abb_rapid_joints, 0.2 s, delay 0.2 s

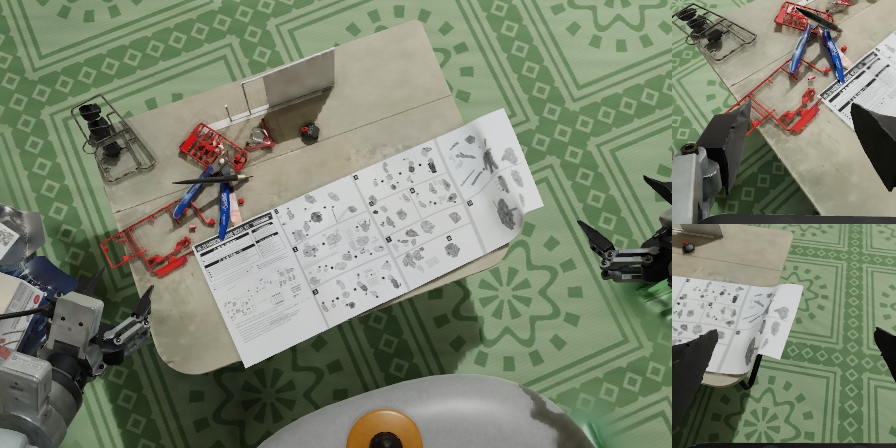R joints -107 80 72 136 12 -35 -46, 302 -327 198, 78 23 -59, 28 -96 0, 92. L joints 95 -40 -42 -120 -34 29 21, 390 249 128, 63 -44 -64, -57 -82 0, 63. Camera 174 47 1138, 20 -6 -98, -29 -96 0
T_ROB_R: MoveAbsJ [-107.1,79.8,72.5,136.2,11.7,-35.0,-45.8], vmax, fine, tool0;
T_ROB_R: g_MoveTo 92.2;
T_ROB_L: MoveAbsJ [95.0,-40.1,-41.5,-120.3,-34.2,28.7,20.6], vmax, fine, tool0;
T_ROB_L: g_MoveTo 62.7;

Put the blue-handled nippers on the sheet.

T_ROB_L: MoveAbsJ [58.1,-38.6,-9.0,-99.8,-26.9,28.6,31.0], vmax, fine, tool0;
T_ROB_L: g_MoveTo 30.2;
